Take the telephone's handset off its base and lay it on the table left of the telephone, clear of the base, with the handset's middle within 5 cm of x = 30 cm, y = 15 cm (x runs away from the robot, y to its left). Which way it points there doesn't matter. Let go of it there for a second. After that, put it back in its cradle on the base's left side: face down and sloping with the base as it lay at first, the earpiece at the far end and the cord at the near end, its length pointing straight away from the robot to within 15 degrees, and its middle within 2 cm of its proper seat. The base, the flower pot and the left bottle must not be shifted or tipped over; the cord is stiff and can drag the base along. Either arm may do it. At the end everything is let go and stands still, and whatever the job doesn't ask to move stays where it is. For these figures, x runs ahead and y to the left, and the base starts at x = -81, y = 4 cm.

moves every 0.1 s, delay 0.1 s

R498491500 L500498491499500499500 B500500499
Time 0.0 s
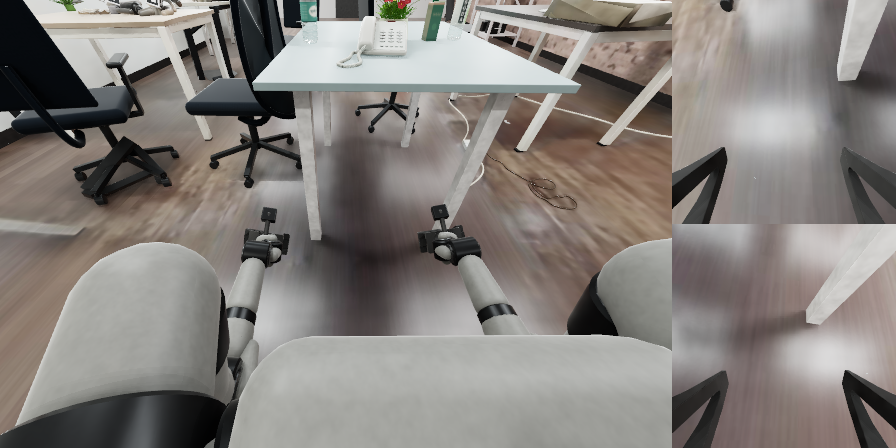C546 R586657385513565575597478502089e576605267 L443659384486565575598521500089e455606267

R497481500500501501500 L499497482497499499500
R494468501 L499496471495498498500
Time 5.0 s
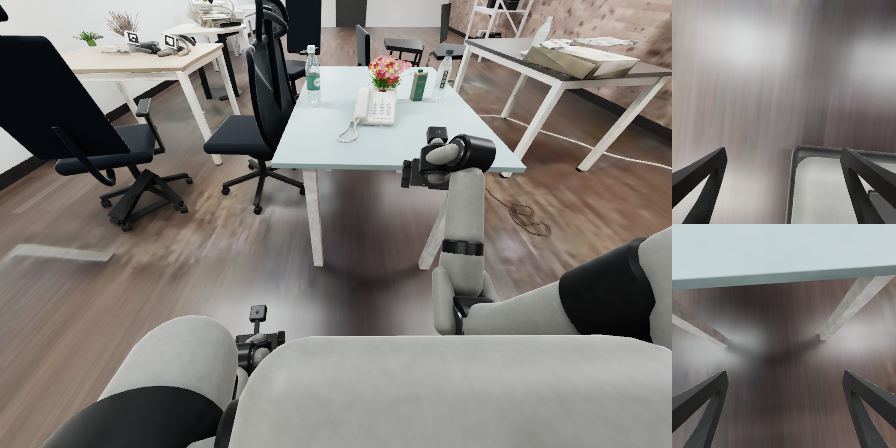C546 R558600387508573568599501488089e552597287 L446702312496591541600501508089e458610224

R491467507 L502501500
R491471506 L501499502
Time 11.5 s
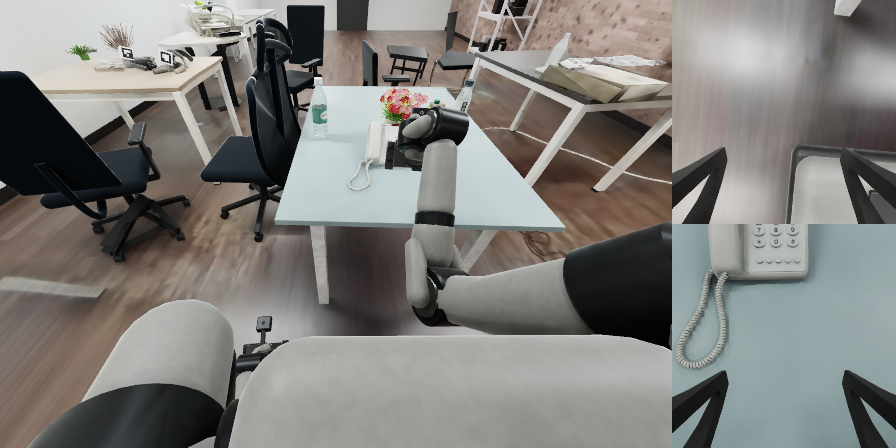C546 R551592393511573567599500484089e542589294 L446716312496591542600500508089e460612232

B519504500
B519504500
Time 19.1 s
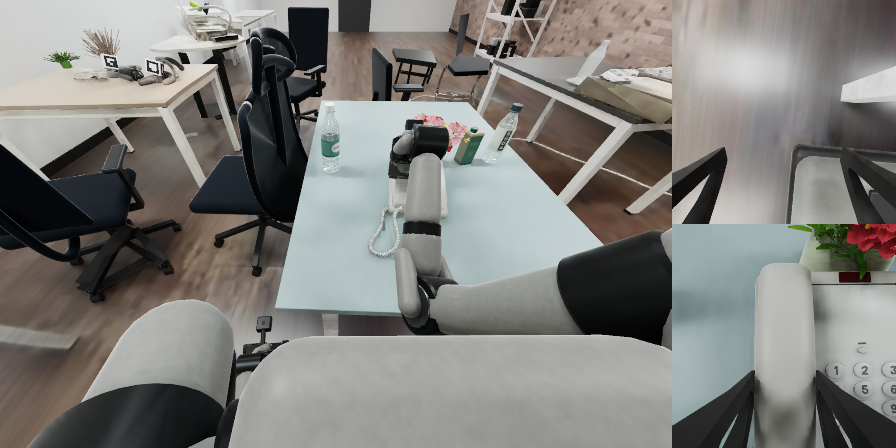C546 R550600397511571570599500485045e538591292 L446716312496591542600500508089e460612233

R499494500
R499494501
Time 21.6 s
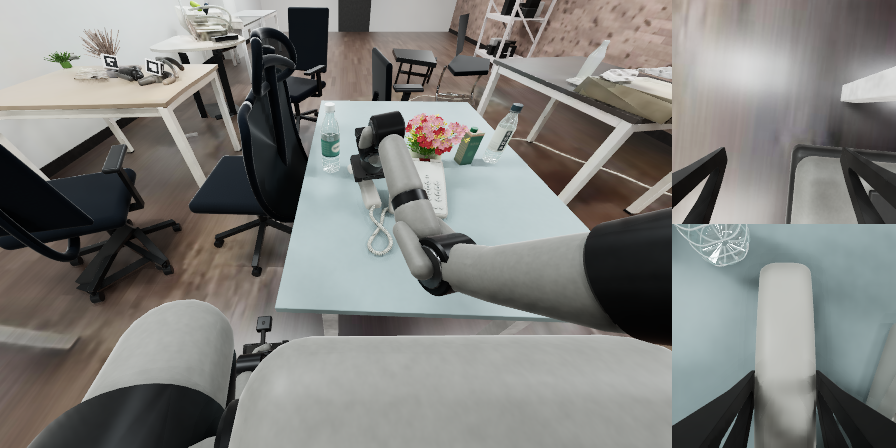C546 R521610403488584553597499524045e542578302 L446716312496591542600500508089e460612233

R497508500
R499508500
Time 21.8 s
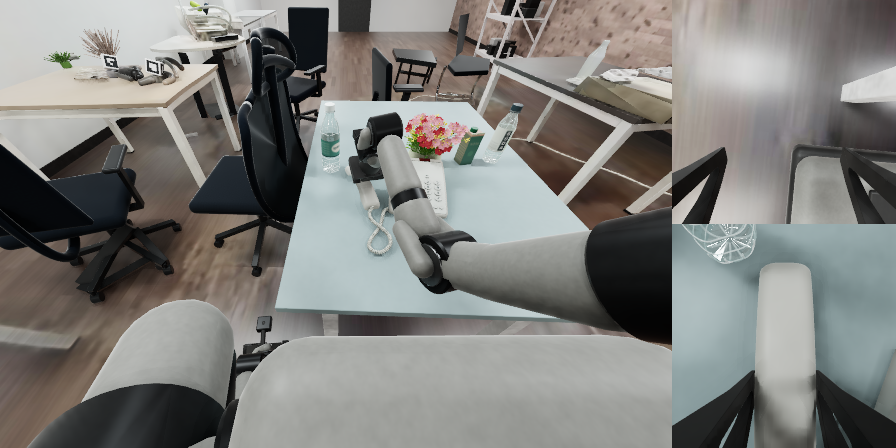C546 R520611403487585552597500525045e542577303 L446716312496591542600500508089e460612233

R499511500
R499513499
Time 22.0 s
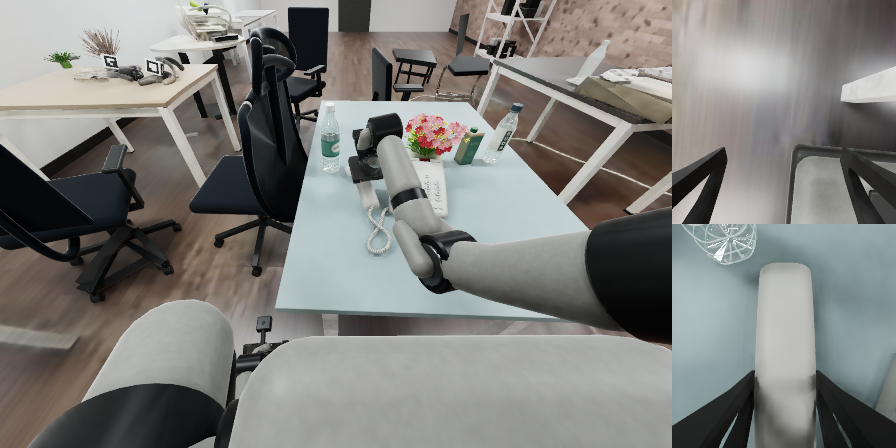C546 R519612403486584552597500526045e542577303 L446716312496591542600500508089e460612233

R500512499
R501510499499500500540
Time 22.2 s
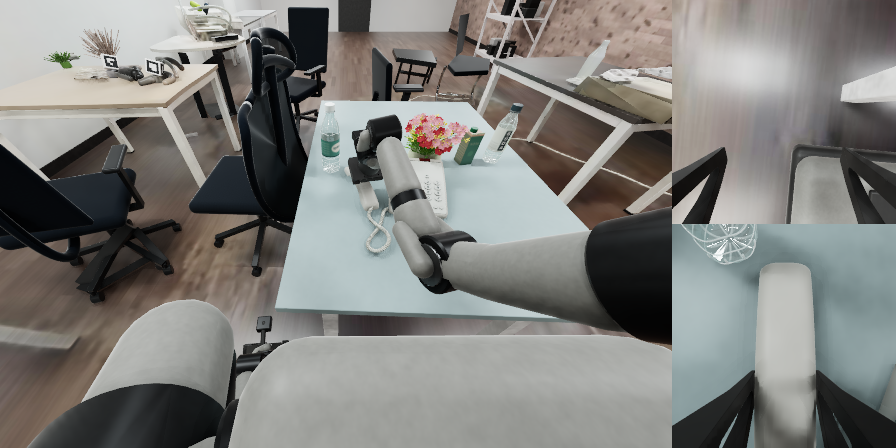C546 R519612403486584552597500526045e542577303 L446716312496591542600500508089e460612233

R501508498499500500540
R502508498499500500540
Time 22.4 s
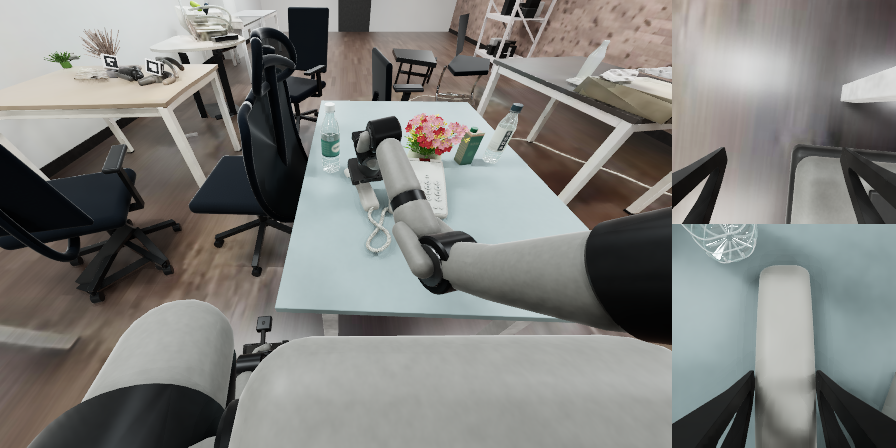C546 R519613404486584552597500526058e542577303 L446716312496591542600500508089e460612233

R502508498499500500521
R502508498499500500506
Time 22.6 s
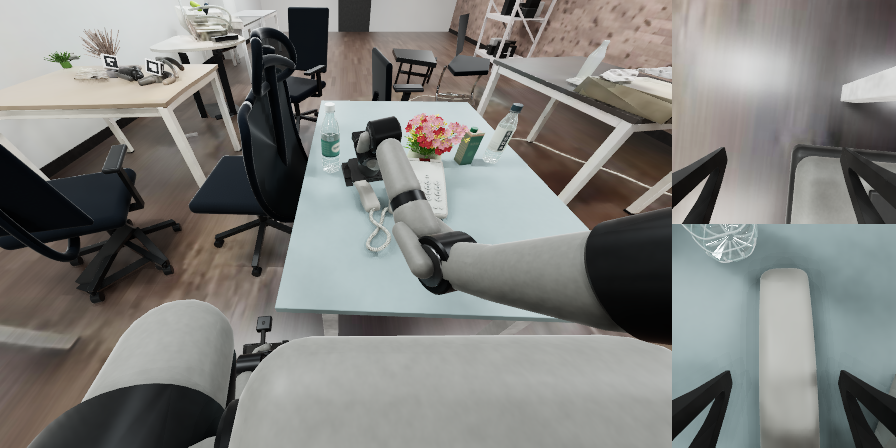C546 R519613403486584552597500526085e542578303 L446716312496591542600500508089e460612233

R501505498
R500503499
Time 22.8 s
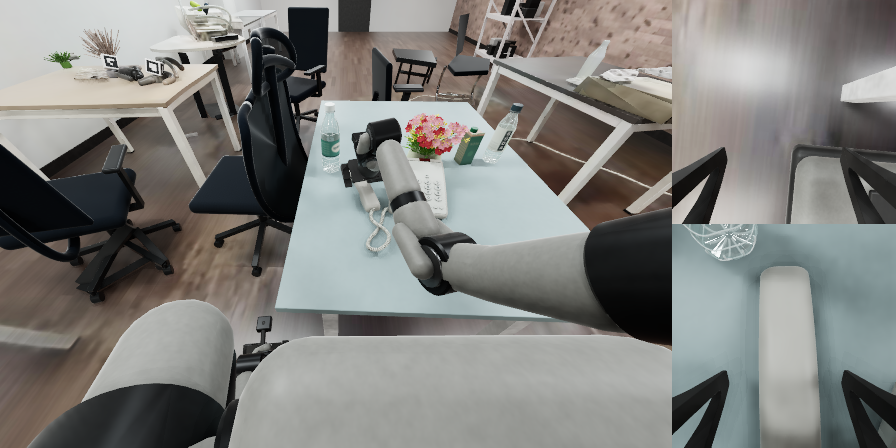C546 R519614403486584552597500526088e542578302 L446716312496591542600500508089e460612233

hold
hold
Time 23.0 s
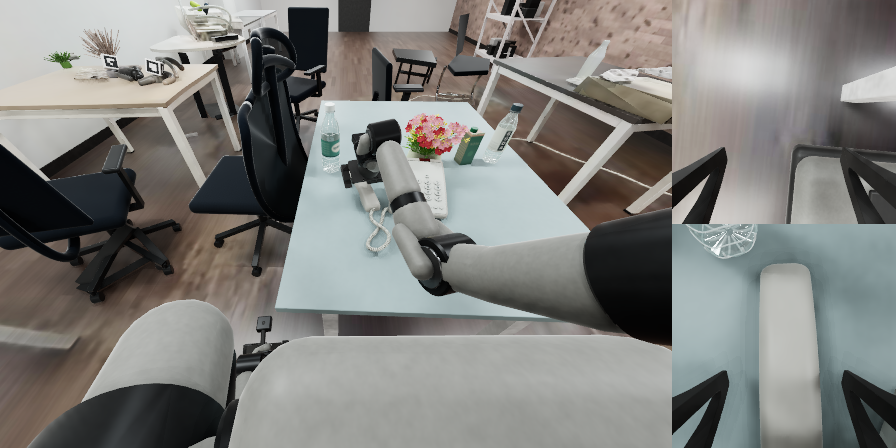C546 R519614403486584552597501526088e542578302 L446716312496591542600500508089e460612233

hold
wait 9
R502500500500499500474
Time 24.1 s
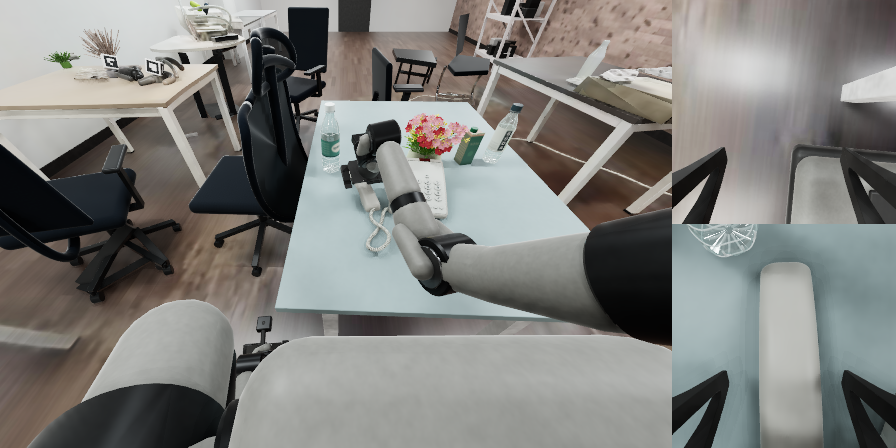C546 R519615403486584552597501526088e542578302 L446716312496591542600500508089e460612233

R504501501500498500474
R503500501500498499460
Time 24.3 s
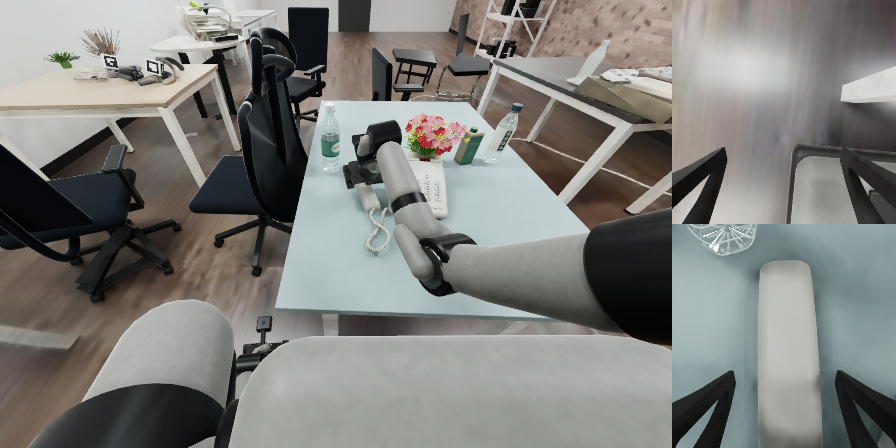C546 R520616403485585551596501527061e543578302 L446716312496591542600500508089e460612233

R500497501500499499460
R497495501500499500460
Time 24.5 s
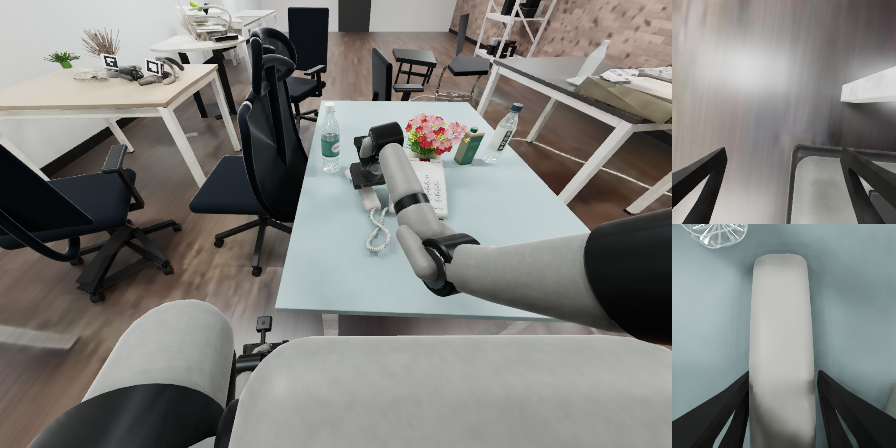C546 R521616403486585551596500527047e544578302 L446716312496591542600500508089e460612233

R497495501501499501460
R497496500501499501460
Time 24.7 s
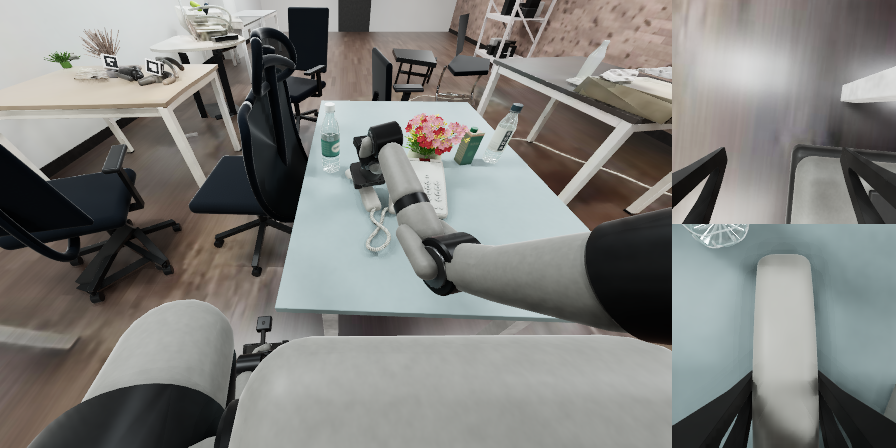C546 R521616403486585551596500528045e544578303 L446716312496591542600500508089e460612233

R498497500500500501460
R500486500500501501490
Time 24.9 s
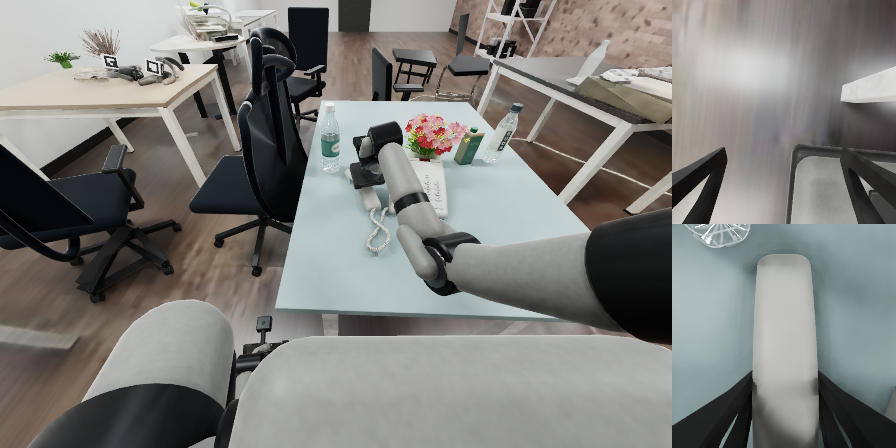C546 R521616403486585551596500528045e544578303 L446716312496591542600500508089e460612233

R501476499501502501490
R512463498505507500490
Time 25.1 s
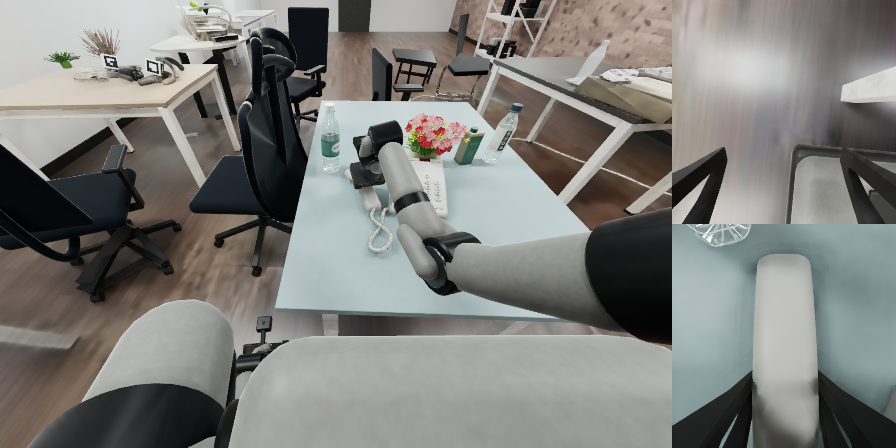C546 R521615402486585550596500528045e544578303 L446716312496591542600500508089e460612233

R522454497508511500490
R529464494508514501490
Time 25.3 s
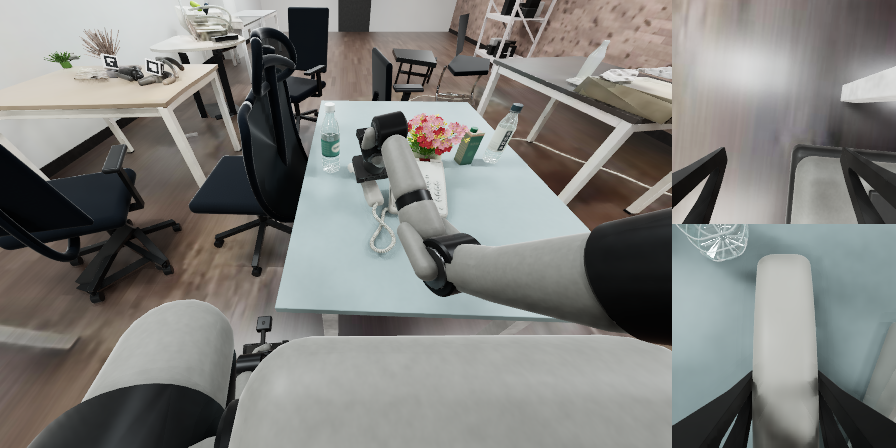C546 R523607402488583554597499523045e544579302 L446716312496591542600500508089e460612233

R532478492508516501490
R536492489507516501490
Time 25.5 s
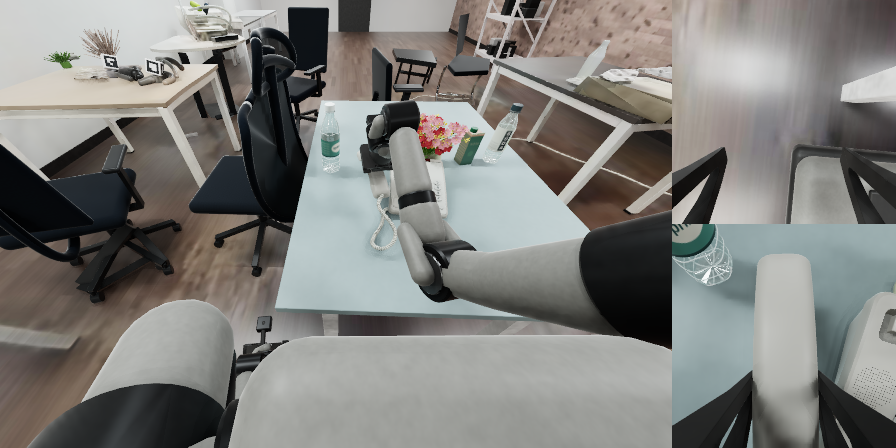C546 R529600401493579560599498514045e542581300 L446716312496591542600500508089e460612233

R534496489506514501490
R528497492505511501490
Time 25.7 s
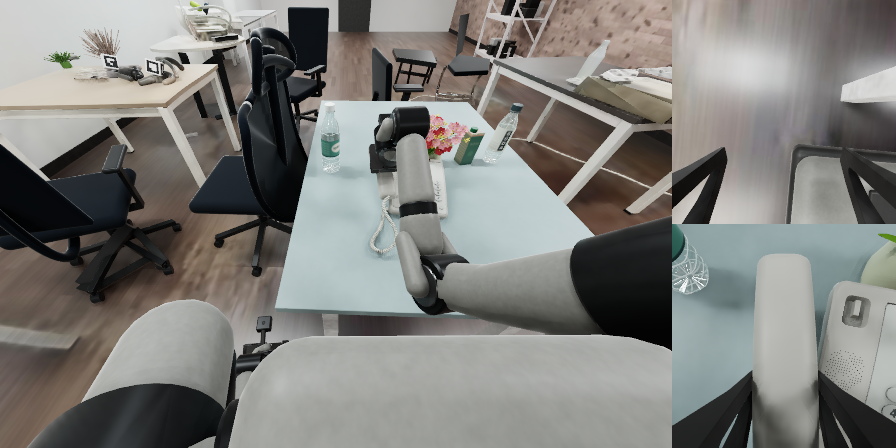C546 R536599399499577564600499504045e541585297 L446716312496591542600500508089e460612233

R523497495505510501490
R520496496505509500490
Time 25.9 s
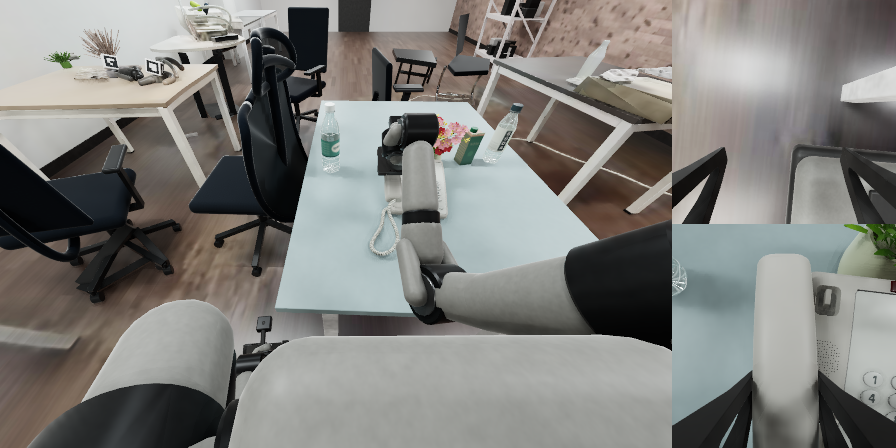C546 R541599398503575566600499497045e540588295 L446716312496591542600500508089e460612233

R519496496505509500490
R514497497504507500490
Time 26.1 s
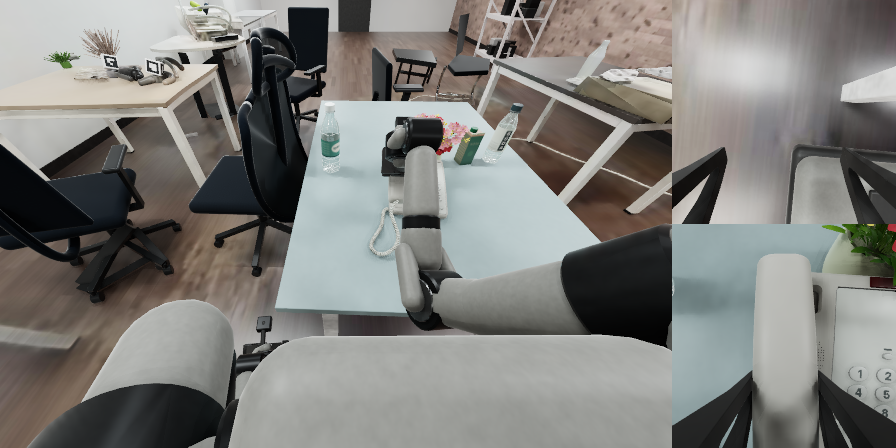C546 R545599397507572569600499491045e539590293 L446716312496591542600500508089e460612233

R510500499502505500490
R508503500501503500490
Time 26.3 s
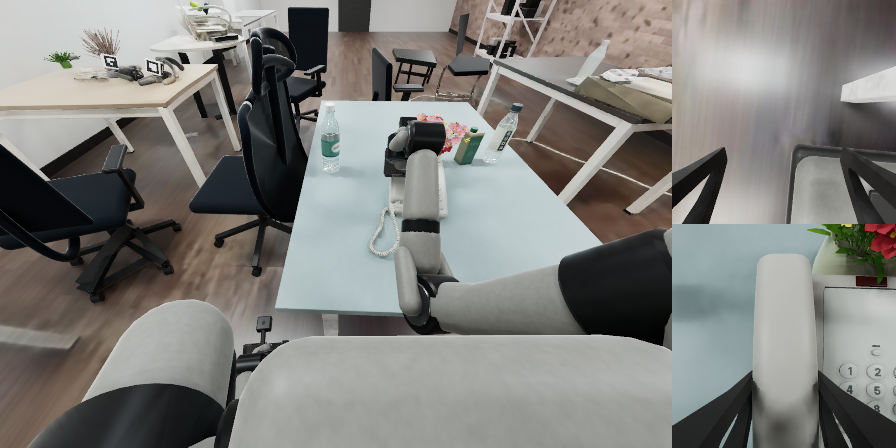C546 R546599397508572569599500488045e538591292 L446716312496591542600500508089e460612233

R507504501
R506505501e493501496
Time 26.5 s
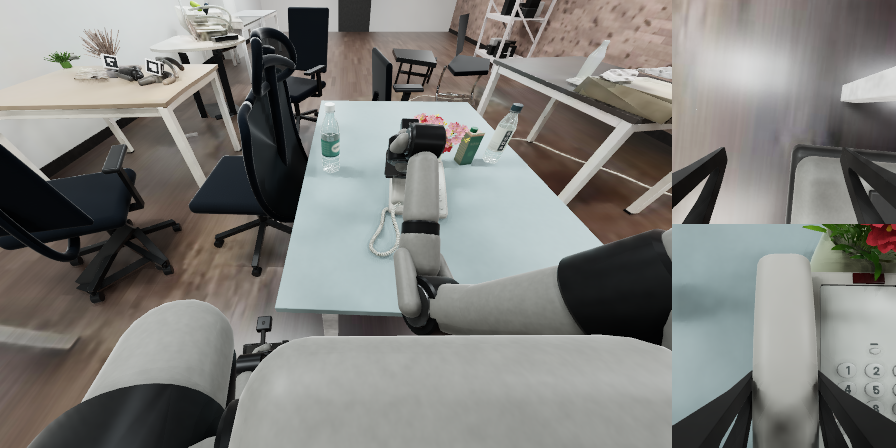C546 R547600397509571570599500488045e538591292 L446716312496591542600500508089e460612233

R506506501e492501496
R503506501501501501490
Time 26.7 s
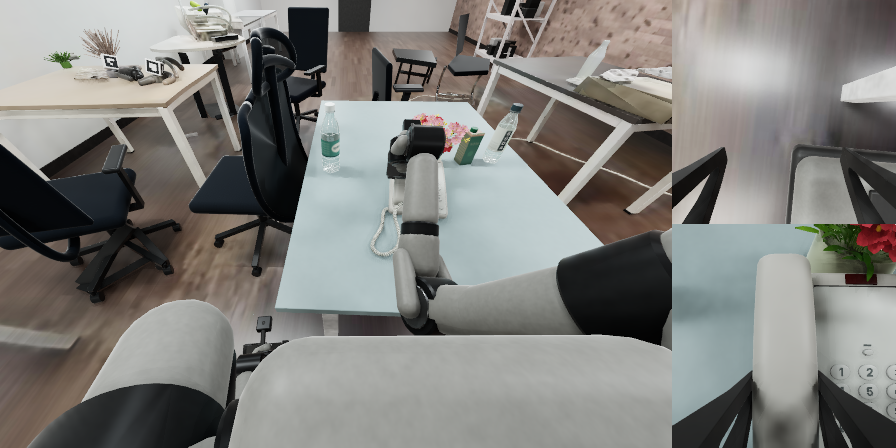C546 R549601397511571570599499486045e537591291 L446716312496591542600500508089e460612233

R501502501
R502500500
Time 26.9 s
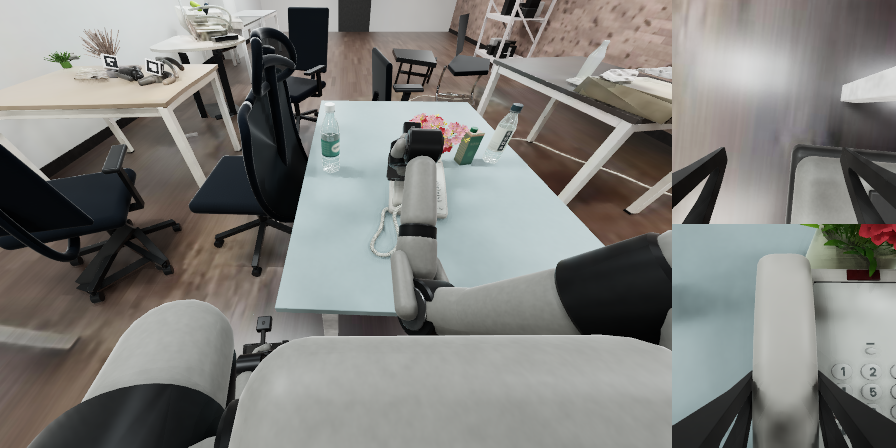C546 R549602397510571570599500486045e536592291 L446716312496591542600500508089e460612233

hold
R501498500
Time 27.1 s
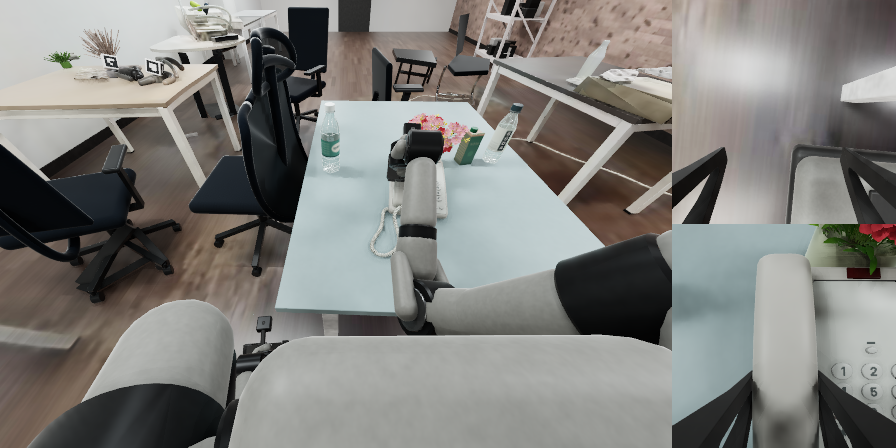C546 R549602397510571570599500486045e536592290 L446716312496591542600500508089e460612233

R501498501
R501498501
R501498500
R502499500
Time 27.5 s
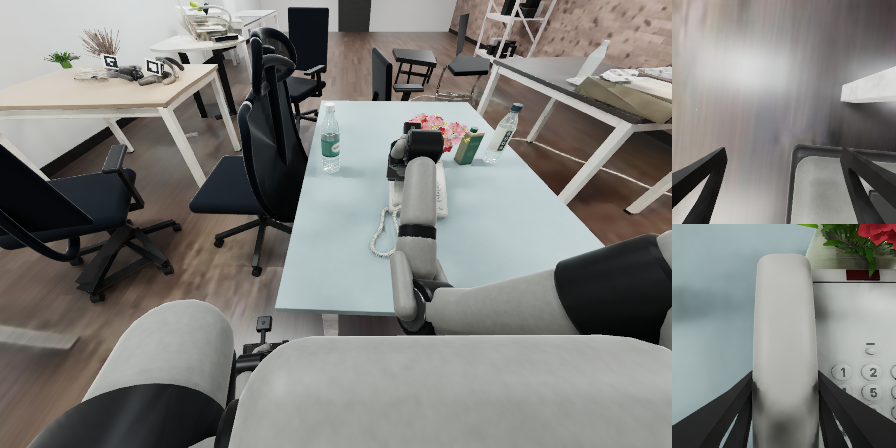C546 R549602397510570570599500486045e536592290 L446716312496591542600500508089e460612233

hold
hold
hold
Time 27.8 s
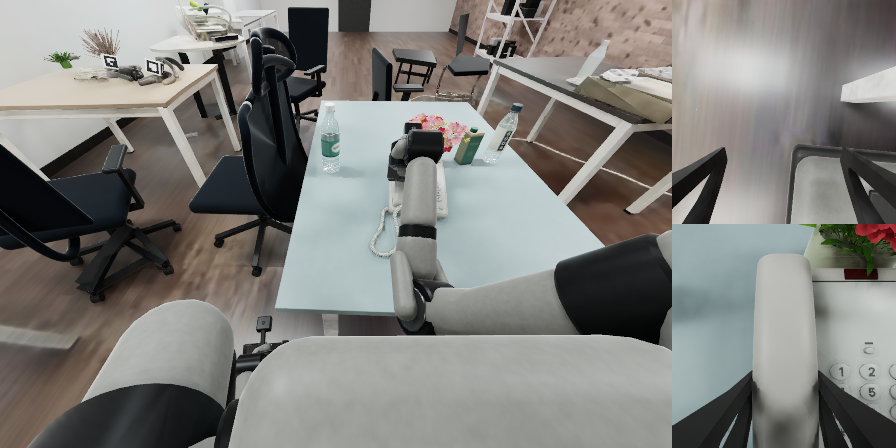C546 R549602397511570570599500485045e536592290 L446716312496591542600500508089e460612233

hold
R500505499
R501512499500501500490
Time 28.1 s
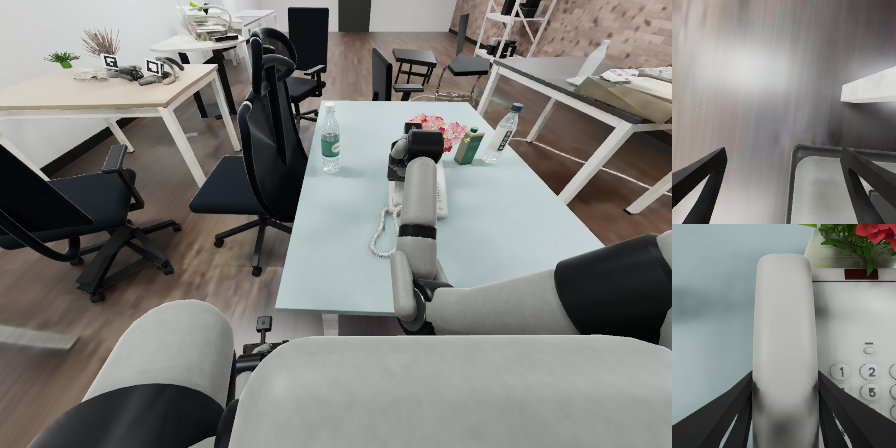C546 R549602397511570571599500486045e536592290 L446716312496591542600500508089e460612233

R501514499
R501510500
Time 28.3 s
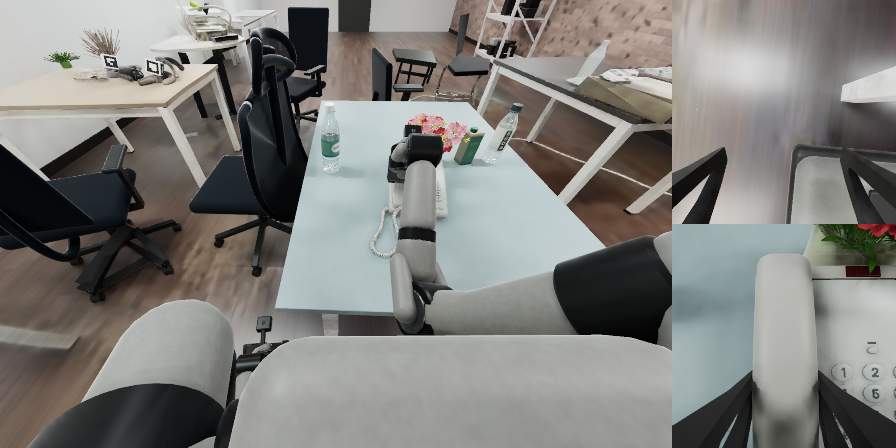C546 R549605397510570571599501485045e535593289 L446716312496591542600500508089e460612233

R501505500500501500532
R500501500500501500532
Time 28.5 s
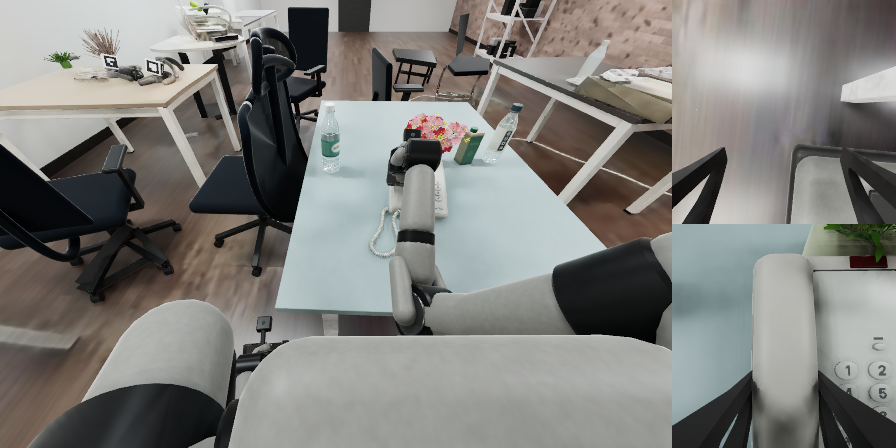C546 R549606397510570571599501485046e535593289 L446716312496591542600500508089e460612233

R501500500500501500530
R502500499499501499510
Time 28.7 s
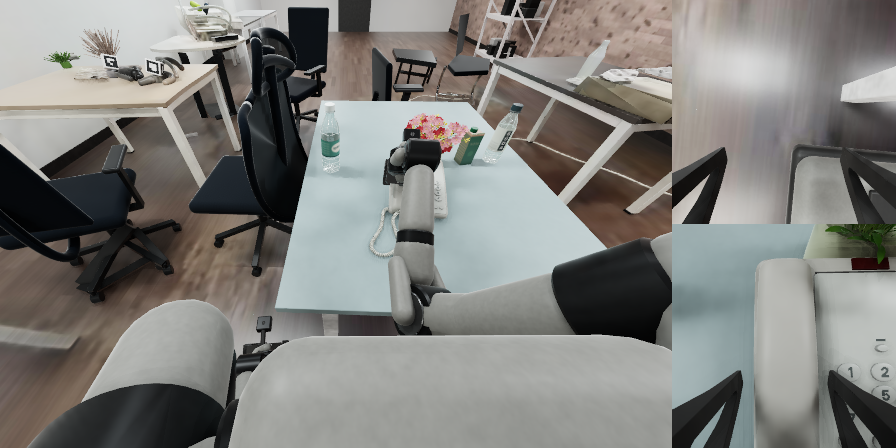C546 R549606398510569571599501485071e535593289 L446716312496591542600500508089e460612233

R502501499
R502502498
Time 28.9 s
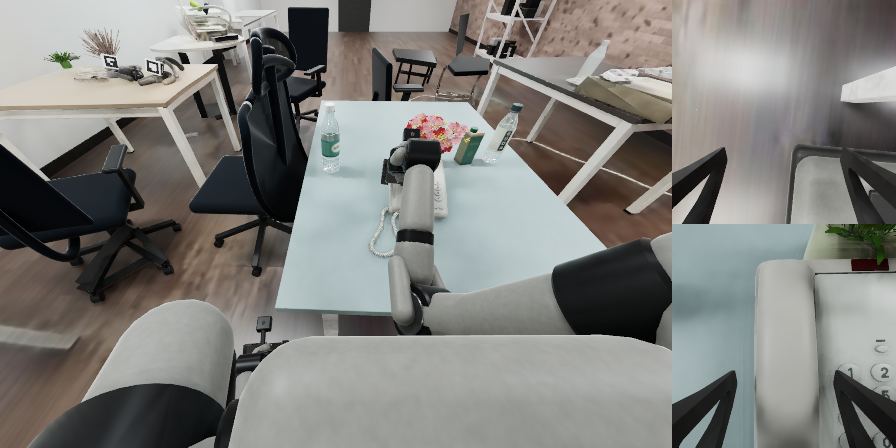C546 R549606398510569571599501485075e535593289 L446716312496591542600500508089e460612233

R501501499
R500490494
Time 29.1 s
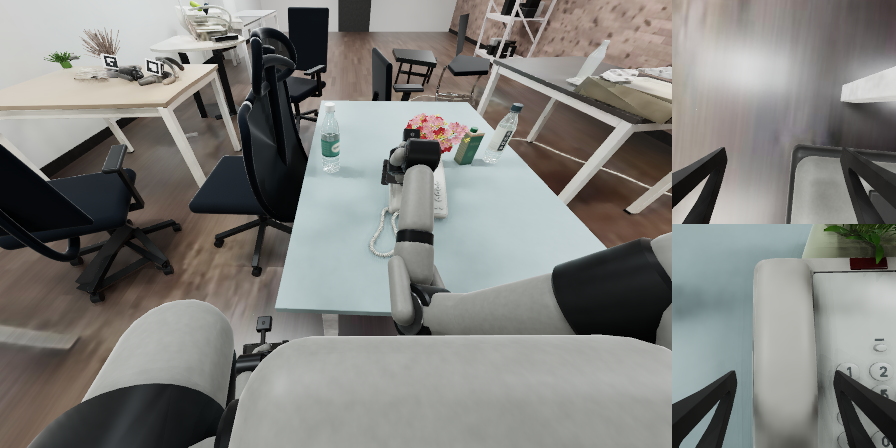C546 R549606398511570571599501484075e535593289 L446716312496591542600500508089e460612233

R499481489
R499469482503500500500
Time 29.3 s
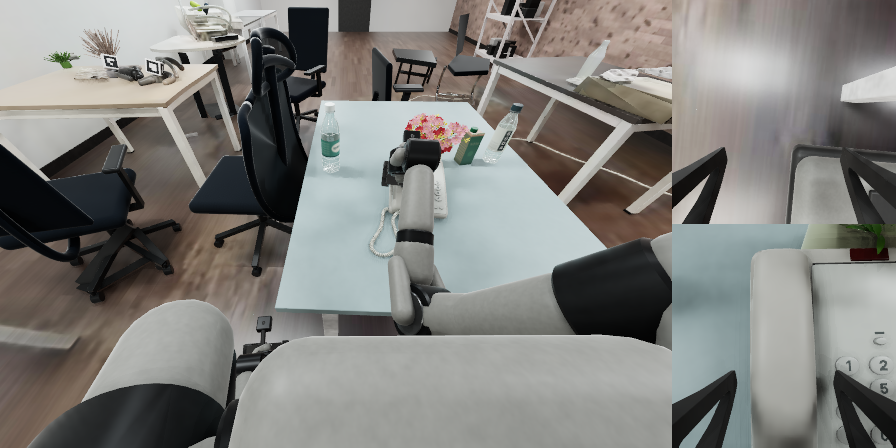C546 R549606396511571569599501484075e535593289 L446716312496591542600500508089e460612233

R497463478505499499500
R498468472506500498500
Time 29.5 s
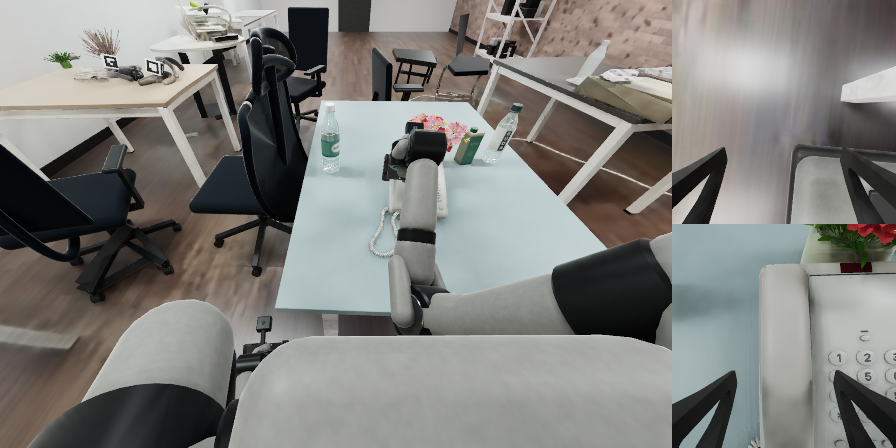C546 R548596392510568573599502485075e535594288 L446716312496591542600500508089e460612233

R499475468506500498500
R498481472505500499500
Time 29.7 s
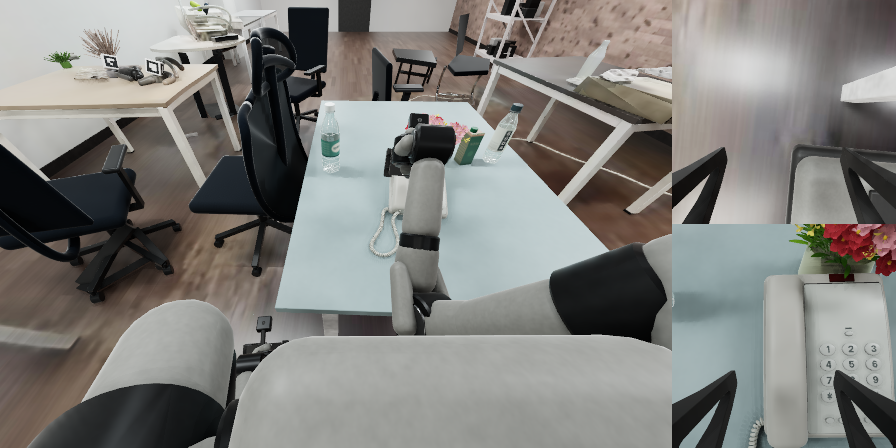C546 R547591387511565575599501485075e535595286 L446716312496591542600500508089e460612233

R500485478504501498500
R499494488
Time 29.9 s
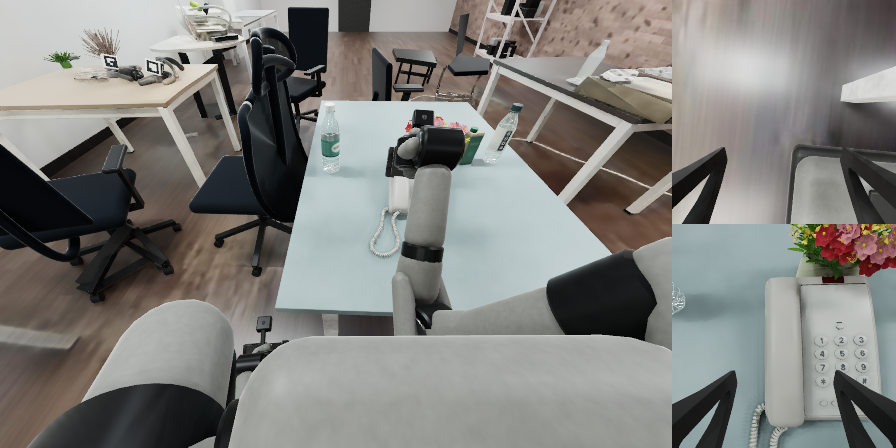C546 R547587382512562577599501484075e535597283 L446716312496591542600500508089e460612233

R500498495
R500501498
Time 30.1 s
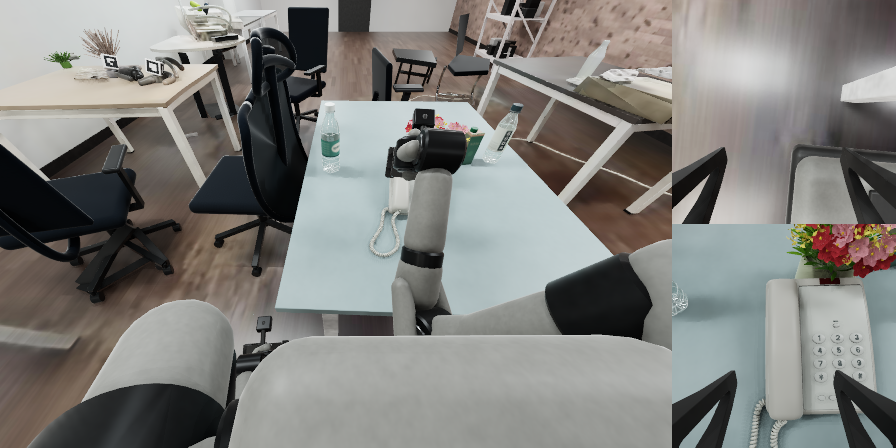C546 R547586381513561578599501484075e535598282 L446716312496591542600500508089e460612233

hold
hold
